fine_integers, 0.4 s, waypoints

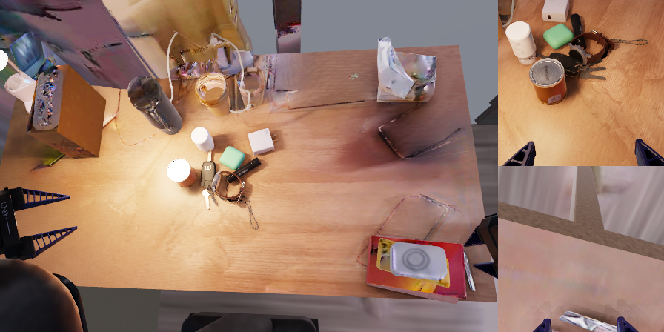R 201 -560 22, -3 12 -99, -95 -30 -1, 40. L 245 222 239, 35 -77 -53, -91 -41 0, 61. Camera 150 -198 857, 28 13 -95, 3 -99 -13
20051,-56046,2221,-24686,18112,1408,3996,24472,22196,23921,19895,-12804,10977,6052

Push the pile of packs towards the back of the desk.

18206,-55735,2105,-22393,19984,2052,5372,24447,22173,23938,19902,-12793,10992,6007
